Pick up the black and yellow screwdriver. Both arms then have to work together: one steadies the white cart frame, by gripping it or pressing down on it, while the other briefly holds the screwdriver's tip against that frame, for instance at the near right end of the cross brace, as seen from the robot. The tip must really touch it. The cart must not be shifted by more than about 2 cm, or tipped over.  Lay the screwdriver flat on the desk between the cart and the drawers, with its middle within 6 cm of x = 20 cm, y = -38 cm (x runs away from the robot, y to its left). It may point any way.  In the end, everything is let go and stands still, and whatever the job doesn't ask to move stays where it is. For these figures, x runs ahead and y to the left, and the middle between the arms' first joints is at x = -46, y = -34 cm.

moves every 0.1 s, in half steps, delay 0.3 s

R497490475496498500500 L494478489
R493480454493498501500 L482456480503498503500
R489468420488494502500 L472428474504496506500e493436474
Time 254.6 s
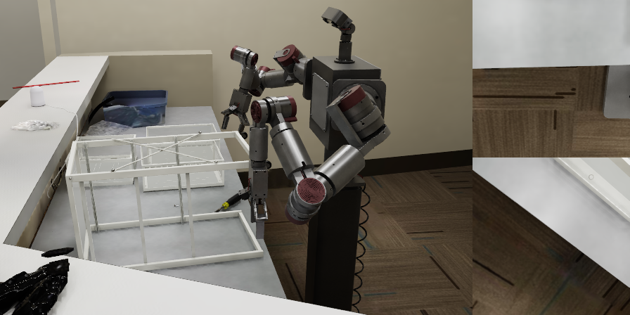C520 R492681814473596499429481568082e522635861 L516679579500600500488500599082e545631544

R487458398484492502500e423484428 L468410468503496508500e492418471
R487456383481492503500e429472431 L463394468503496508500
R484456384481492505500 L465388475503496508500
R489468377481490505500 L465382486503498508500e472414506
R494480375481490503500 L464380492505498509500e485398500
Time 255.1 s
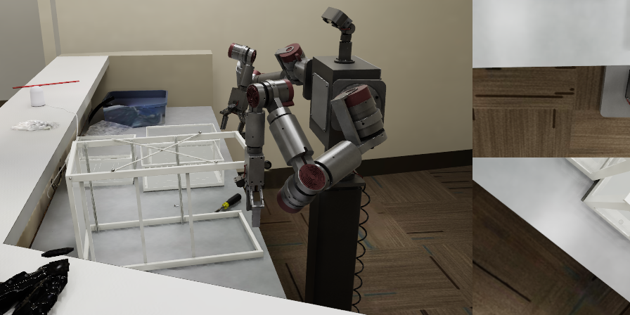C520 R491675797473596489427487567082e510636848 L512664573499600502486498599082e543620540

R499492374480490501500 L466378493504496510500
R499498374480490503500e486512445 L467378496503496510500
R502508376481492503500 L468380509503496508500
R504512377482492501500 L471380519503496510500
R506516377480492501500 L478400543499496508500
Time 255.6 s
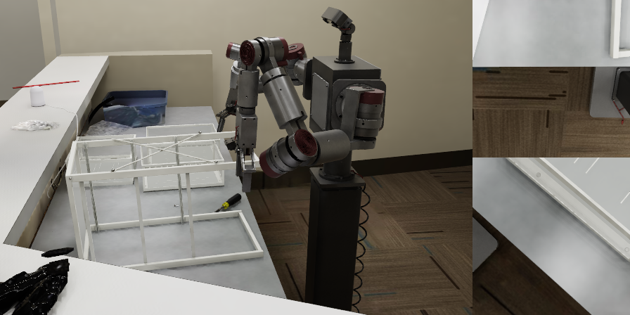C520 R490670766473592471422497563082e501636830 L504636569495600504484495599082e537598542

R507520380480492501500 L484418562497496507500
R509522381480492501500e533558440 L493456588495498507500
R509522381480494501500e540562438 L501486604493498508500e491454538
R512524389481494499500 L509508603491502505500e496460533
R510520400485494500500 L509512592492500503500
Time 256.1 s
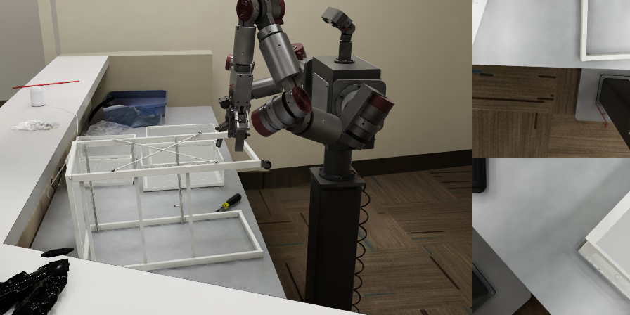C520 R490674734474585453418506556082e502643819 L500613578491599504479494598082e534576551

R505516422489496500500 L506512576494500504500
R504512435491496501500e529528466 L504510564497500503500
R501506464494498500500e522520478 L503506536e503480514
R504502489 L500500511e508484501
L497496501
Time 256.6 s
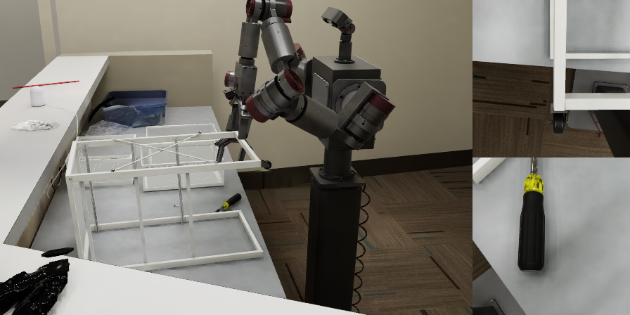C520 R492679709476577441415512551082e509653808 L502615601488599498477499597082e531568561

R496498500 L497498501
R496498500
R497496501 L499498504
L499498502
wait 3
R504524491506502502466 L499512497497500501460
R509550482511502504466 L499526493497500501460
R517574473513502505475 L496542488500502500464
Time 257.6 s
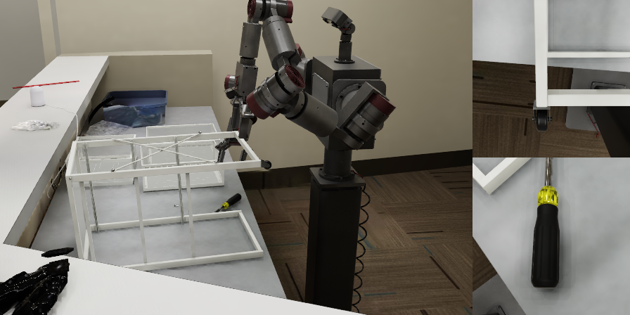C520 R493679705478576439414514549082e512656805 L502615604487599498478500597082e532567562

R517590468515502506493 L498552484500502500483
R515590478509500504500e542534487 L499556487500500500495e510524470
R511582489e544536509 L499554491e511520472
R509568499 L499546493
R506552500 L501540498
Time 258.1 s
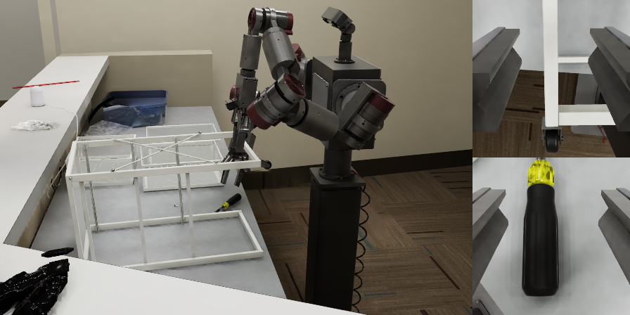C520 R494695701472580447415505552048e516659801 L502624602487599496479501598036e532572558

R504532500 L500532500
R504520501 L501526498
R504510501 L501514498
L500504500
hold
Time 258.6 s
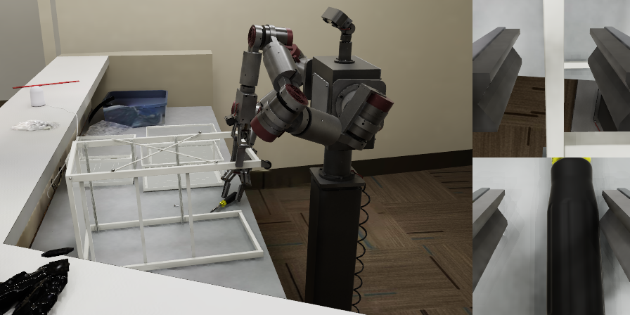C520 R495708700472580448415504553049e522664803 L501634601486599497479500598036e533576553

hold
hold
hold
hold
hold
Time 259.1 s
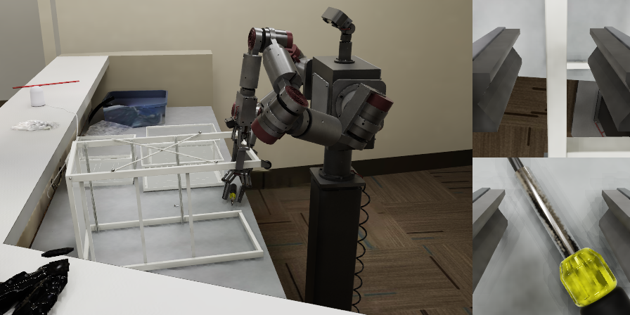C520 R495709700472581448415505553049e523665804 L501635601487599497479500598036e533577553

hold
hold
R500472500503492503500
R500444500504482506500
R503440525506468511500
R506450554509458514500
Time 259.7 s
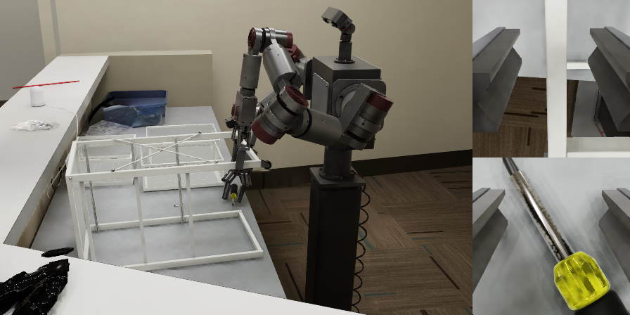C520 R496709700473581448415504552049e522664804 L501635601487599497479500598036e533577553

R507474580511456515500
R509492592509456514500
R505522579508466512500
R498546564507476509500
R497550535503488503500
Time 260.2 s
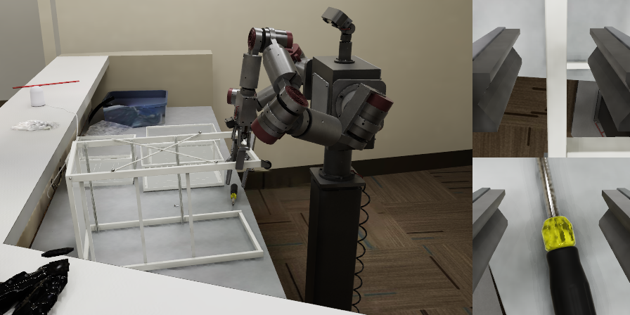C520 R499697711483582446402491518049e514658812 L501635601487599497479500598036e533577553

R494546515
R497532503e519514506
R497518501e513510499
R500508500
hold
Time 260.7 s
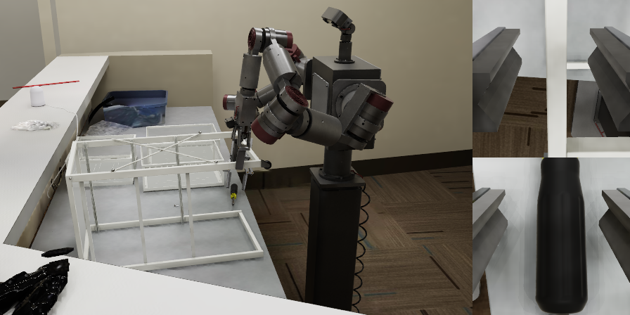C520 R499707721487583446401486503049e517658827 L501635601487599497479500598036e533577553

hold
hold
R496498500500500500490 L500500500500500500487
R493500501500500500490 L500500500500500500487
R496500500500500500460 L500500500500500500468
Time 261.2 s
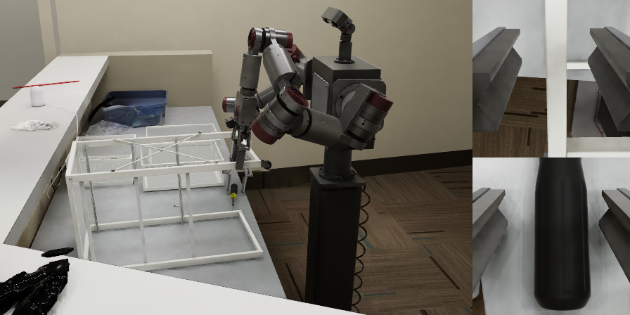C520 R499709722487583447401486503049e518659827 L501635601487599497479500598036e533577553

R498500499500500500460 L500500500500500500475
R500500500500500500473 L500500500500500500487
R500500500500500500474 L500500500500500500490
R500500500500500500474 L500500500500500500490
L500500500500500500490
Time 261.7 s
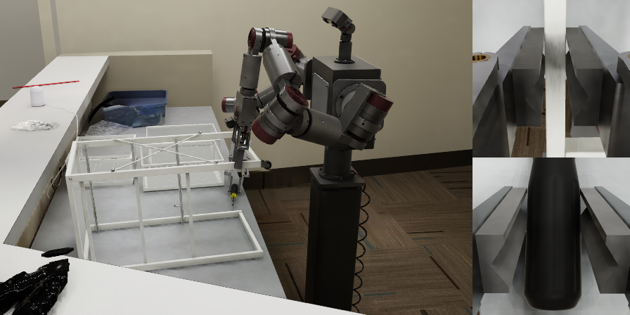C520 R498709722487583446401486503027e518659827 L501635601487599497479500598010e533577553

R502476505500502500490
R505454509498502499490
R503422508494504500490
R499404508492508499490
R486392499487510499490
R475386488484512498490 L500502500
R467386480480516496490
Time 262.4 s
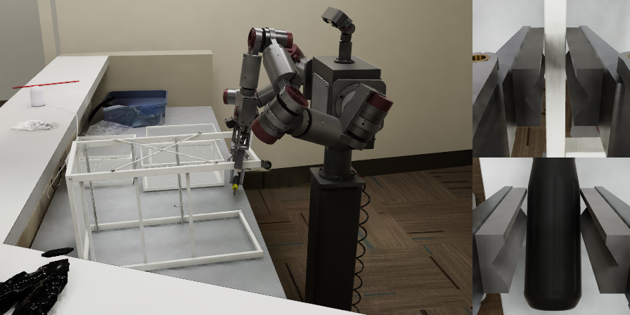C520 R500697723487582444401488506027e515656826 L501635601487599497478500598010e533577553

R465388475479516498490
R464390473479516498490e478482452
R462388470480516496490e479482444
R466400461483514495490
R467406454484512498490
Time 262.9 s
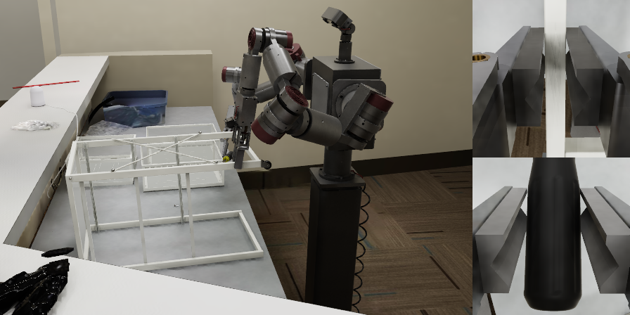C520 R492669719480573435403493522027e507649821 L501635601487599497478500598010e533577553

R472432446487508499490
R477458439493504501490e497492426
R484476448e507500429
R496484457496500499490
R498492478
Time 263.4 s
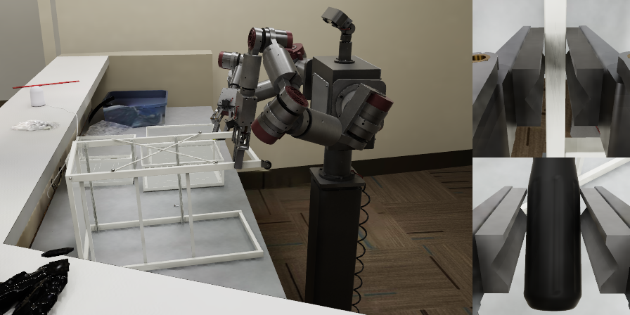C520 R483648709474565428406499533027e502643808 L501635601487599497478500598010e533577553

R501498492
hold
hold
hold
hold
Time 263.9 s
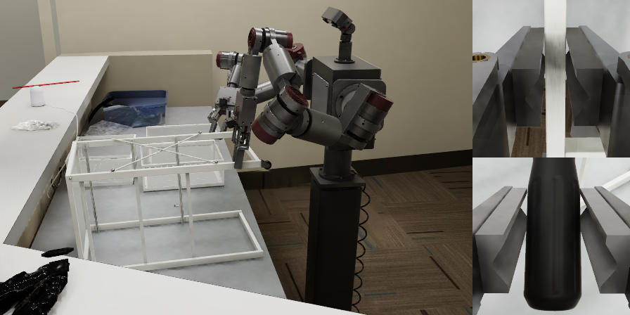C520 R481645702474563427406500534027e503643799 L501635601487599497478500598010e533577553

R498498499
R497498497
R498498495
R500498496e514510471
R500498496e517512468
R504502495
R501500496
hold
Re509504482
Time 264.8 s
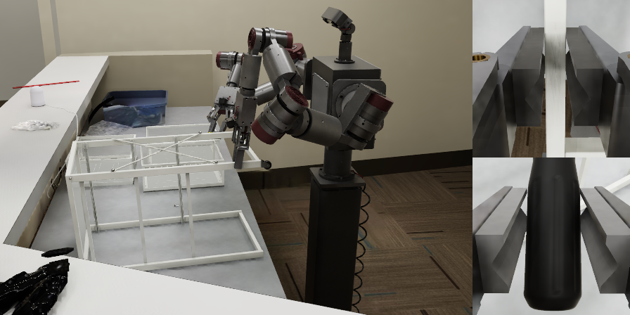C520 R481644701473563427406499534027e504644795 L501635601487599497478500598010e533577553

R501500498e509506482
R503502497
hold
hold
hold
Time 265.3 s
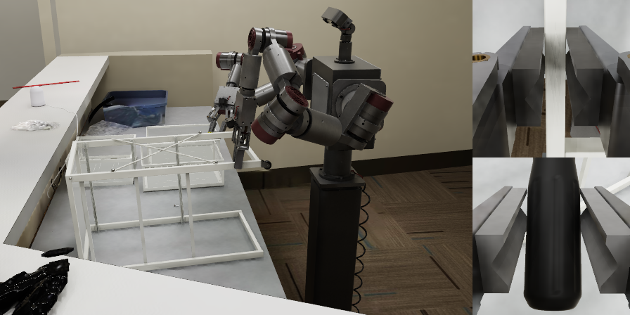C520 R481644700473563427406499534027e506645793 L501635601487599497478500598010e533577553

hold
hold
hold
hold
hold
R498500499
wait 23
R500500500
hold
R501500498
hold
hold
hold
hold
hold
hold
hold
hold
hold
hold
hold
hold
hold
R499500497
hold
hold
R499498497e512506481
R498498495e514506475
R502500494
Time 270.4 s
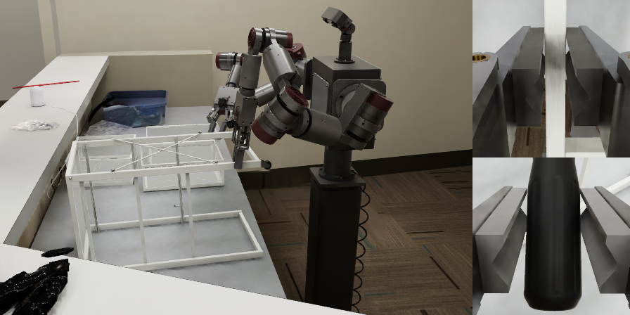C520 R480644700474563427406500534027e506645792 L501635601487599497478500598010e533577553

R499500497
R499498497
R499498497
R497498497e513504477
R497500497e517506474
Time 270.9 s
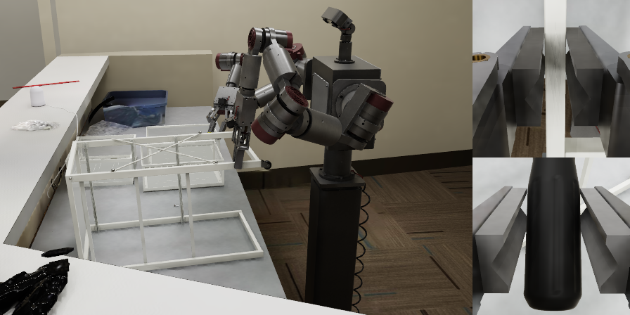C520 R480644699474563427406500534027e507646789 L501635601487599497478500598010e533577553

R500498494
hold
hold
hold
hold
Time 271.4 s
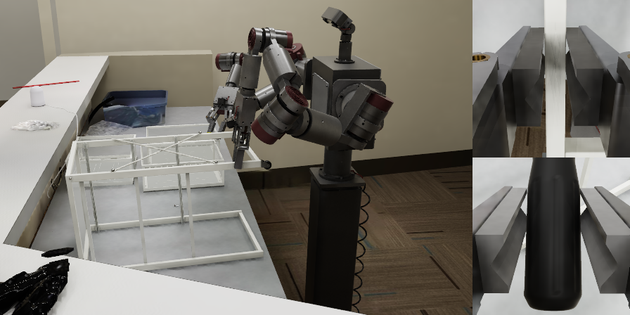C520 R480644698474563427406500534027e509646786 L501635601487599497478500598010e533577553

hold
hold
R501500498
hold
hold
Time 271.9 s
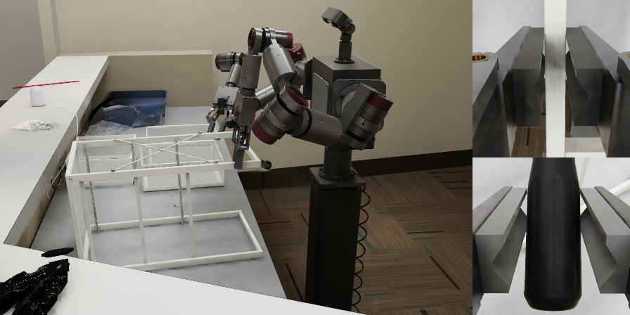C520 R480644698473563427406500534027e509646786 L501635601487599497478500598010e533577553

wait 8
R495506524501508498490
R491514548501514496490
R464540546506526491490 L500502500500500500540
R436562535509538488490 L500502500500500500540
R422572516509544488490 L500500500500500500532
R415574503509546488490e522512472 L500500500500500500513
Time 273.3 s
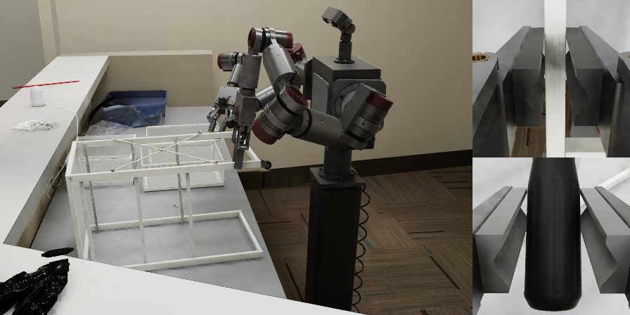C520 R479646702470564429408501540027e510647787 L501635601487599497478500598014e533577553

R415576498510544487490e522504461 L500474500
R418574495510544487490 L500448500
R416574494510546487490 L501430492
R414574494509544488490 L505424483
R417578493509542488490 L508440458
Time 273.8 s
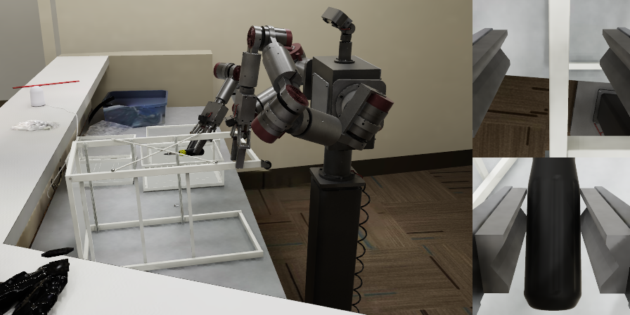C520 R457665707453574452433506574027e514650783 L501633601487599497478500598049e533576553

R419582493511542489490 L512458438
R432584492507532492490 L513476441
R444586490507524494490 L511484451e533494470
R466584493503514497490 L507492473e527488481
R485570490 L501494492
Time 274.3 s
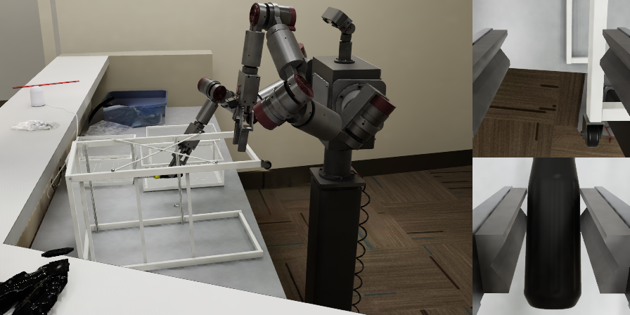C520 R435687706448583478468505595027e514643772 L503619591487599496479501598049e537570552

R493560495
R496548499
R498528499
R499514497 Le515486495
R500506500 Le514486497
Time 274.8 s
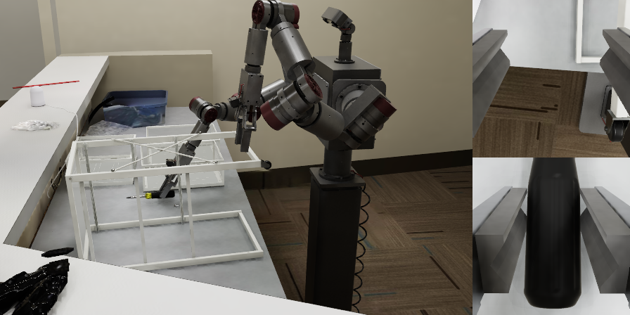C520 R429706705448584484476503597027e515640768 L504617586486599497478500598049e541569549

hold
hold
hold
hold
hold
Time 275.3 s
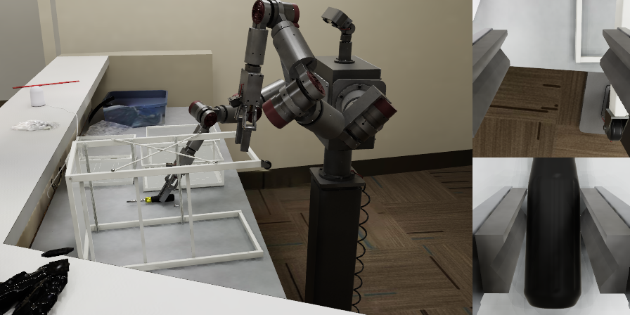C520 R428709704448584484476503597027e515640768 L504617587486599497479500598049e542568548

hold
R500500500500500500516
R500500500500500500516
R500500500500500500514
hold
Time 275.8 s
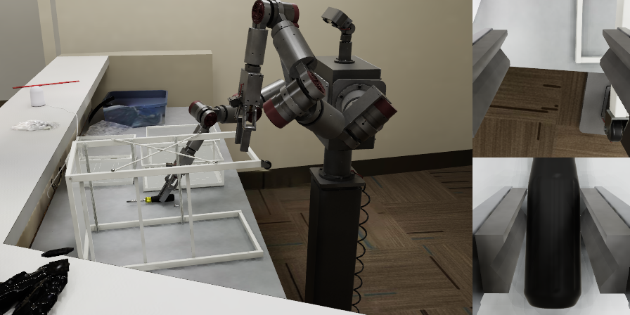C520 R428709704448584484476503597027e515640768 L504617587486599497478500598049e542567548

hold
hold
hold
R504474501500500500509
R506446502500500500509
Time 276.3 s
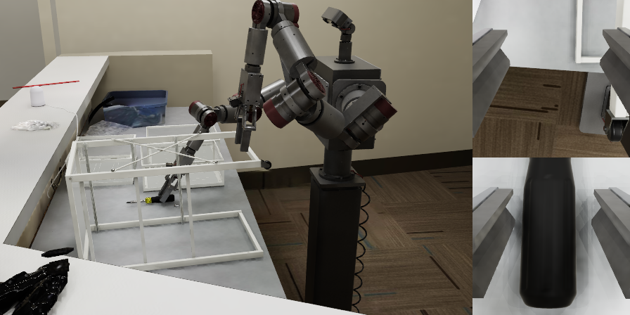C520 R428709704448584484476504597041e515640768 L504617587486599497478500598049e542567548

R519424506500500500506
R532412511
R543418515
R547428517
R540446512
R530458510
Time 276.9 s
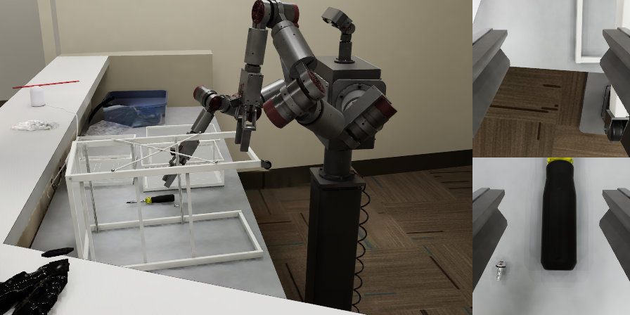C520 R434691704448584484476504597049e514639768 L504617587486599497478500598049e542567548

R517478505
R504494501
hold
hold
hold
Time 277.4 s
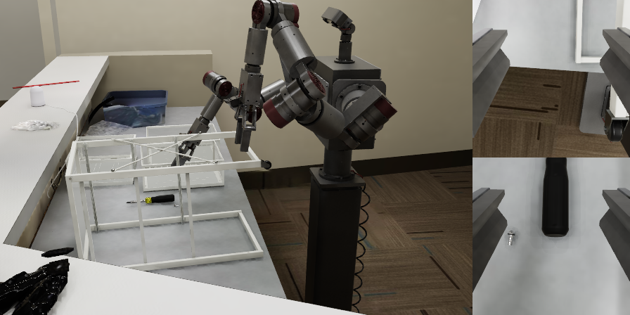C520 R441680707448584484476504597049e515640768 L504617587486599497478500598049e542567548

hold
hold
hold
hold
hold
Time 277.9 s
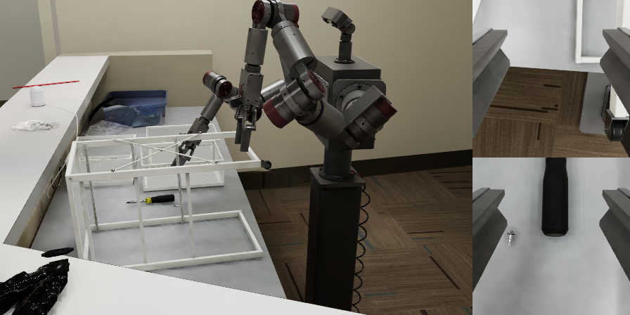C520 R441680707448584484476504597049e515640768 L504617587486599497478500598049e542567548

hold
hold
hold
hold
hold
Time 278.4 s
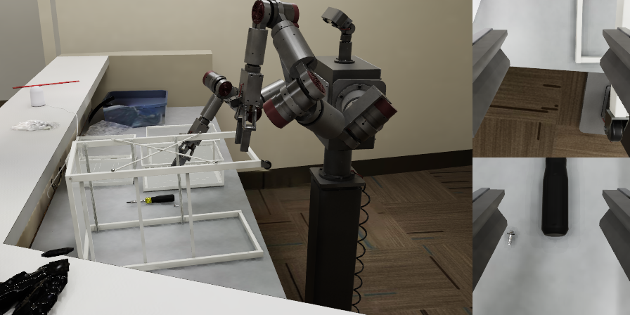C520 R442680707448584484476504597049e515640768 L504617587486599497478500598049e542567548

done
